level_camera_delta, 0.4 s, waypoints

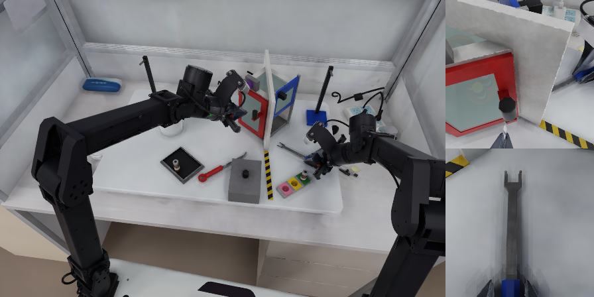R 247 696 508, -51 75 42, 64 0 77, 23. L 43 551 563, 76 52 38, 45 -1 -89, 0. Camera 710, -2 78 62, 100 2 0

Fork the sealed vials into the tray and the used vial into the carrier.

R499501501515500517501 L500500500500500500500
